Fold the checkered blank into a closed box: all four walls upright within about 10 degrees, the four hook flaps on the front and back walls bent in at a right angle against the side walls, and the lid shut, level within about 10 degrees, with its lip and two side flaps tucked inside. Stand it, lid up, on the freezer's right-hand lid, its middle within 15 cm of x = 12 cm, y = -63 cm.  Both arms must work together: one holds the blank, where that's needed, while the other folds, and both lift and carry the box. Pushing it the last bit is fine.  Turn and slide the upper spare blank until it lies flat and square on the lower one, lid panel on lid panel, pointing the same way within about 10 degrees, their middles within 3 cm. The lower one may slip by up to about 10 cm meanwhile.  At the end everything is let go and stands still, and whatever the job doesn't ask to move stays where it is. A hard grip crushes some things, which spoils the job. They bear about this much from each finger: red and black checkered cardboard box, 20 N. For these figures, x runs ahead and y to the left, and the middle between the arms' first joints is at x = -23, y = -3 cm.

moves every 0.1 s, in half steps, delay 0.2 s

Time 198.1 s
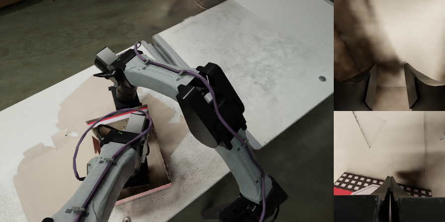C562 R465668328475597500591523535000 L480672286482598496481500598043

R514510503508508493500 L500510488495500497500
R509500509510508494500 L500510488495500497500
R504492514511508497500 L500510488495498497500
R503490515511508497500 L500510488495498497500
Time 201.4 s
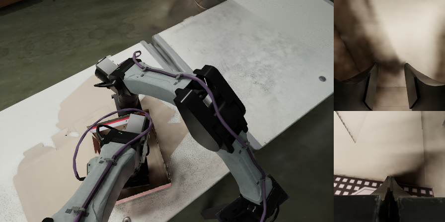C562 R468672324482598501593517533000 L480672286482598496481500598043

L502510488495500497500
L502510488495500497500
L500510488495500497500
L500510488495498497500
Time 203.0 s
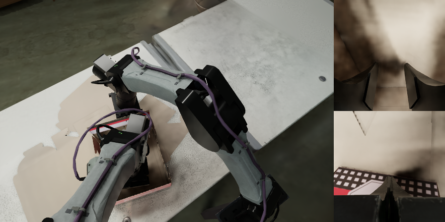C562 R467669323480598498592520533000 L480672286482598496481500598043

R510514494494500494500 L500510488494500499500
R508510493496500495500 L502510488494500499500
R508506493 L500510488495500497500
R508504493 L500510488495498497500
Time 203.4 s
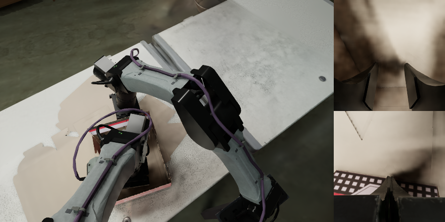C562 R467671323481598496592519533000 L480672286482598496481500598043

R508504493 L500510488495498497500
R508504493 L500510488495500497500
R508504493 L500510488495500497500
R508504493 L500510488495500497500
R508504493 L501510489495500497500
R508504493 L501510489495500497500
R507504495 L501510489495500497500
R507504495 L500510488495498497500
R507504495 L500510488495498497500
R507504495 L501510489495500497500
R507504495 L502510488495500497500
R505502496 L501510489
R502500497 L501510489
R500500496 L499510490
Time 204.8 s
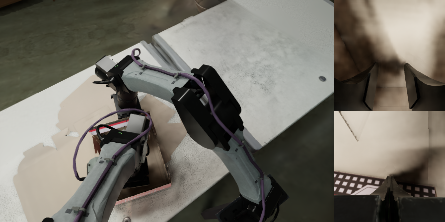C562 R468671323482598495593519532000 L480672286482598496481501598043

L499510490
R500496496 L499510490
R501492498503500499500 L501510489
R502484497 L501510489
R502478497504500500500 L501510489
R501470494506500501500 L500510491
R501464494508500502500 L500510491
R501458494510500503500 L500510491
R499452493510498503500 L500510491
R497450494510498503500 L499510493
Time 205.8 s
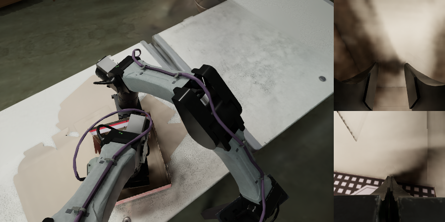C562 R468671323482598496593518532000 L480672286482598495481501598043

R493448492509498505500 L498510495
R493450492509500505500 L498510495
R493450492508500507500 L498510495
R490452492506500506500 L498510495
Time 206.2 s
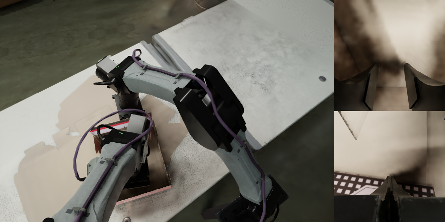C562 R469671323483599497593517533000 L480672285482598495482502598043

R490456494506500506500 L498510495
R488456493506500506500 L497512496
R488456493506500506500 L497512496
R490458494505500507500 L497510496
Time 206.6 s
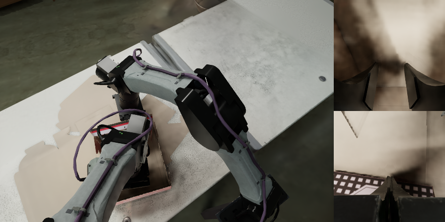C562 R470670323484599498593516533000 L481672285482598495482502598043

R489468496503500506500 L497510496
R488482498502500505500 L497510496
R487488499 L497512496
R487490499502500505500 L497512496
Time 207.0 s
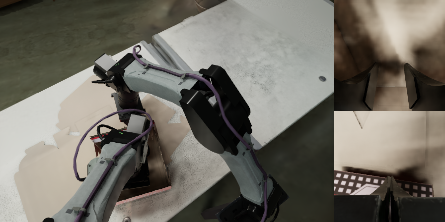C562 R470666322483599499593516534000 L481672285482598495482502598043

R487490499 L497510496
R486490501 L497510496
R488490500 L497510496
R487492502 L497512496
R487492502 L497512496
R489494503 L497510496
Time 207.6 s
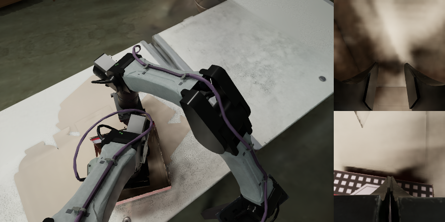C562 R470666322483599500593516534000 L481672285482598495482502598043

R491496504 L497510496
R493498508 L497510496
R495498509 L499510497
R495498509 L497510496
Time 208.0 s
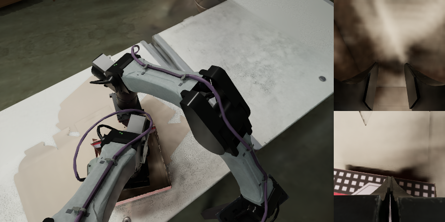C562 R469665321483599499593516534000 L481672285482598495482502598043

R494498524493504501500 L497480496
R492498539483506497500 L497450496
R493506546482506495500 L497442496
R510538540488506489500 L499416497
R531554526491504483500 L505392507506498497500
